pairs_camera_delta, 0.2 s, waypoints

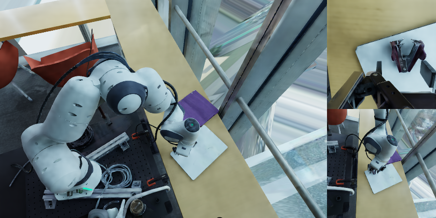R 115 248 1097, -1 52 86, 92 -34 22, 60. Camera 1107, 0 -51 -86

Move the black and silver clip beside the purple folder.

position x=+7 y=+4 z=+8 rotation rx=+0.5 ry=+0.8 rz=+0.2 grip=-40
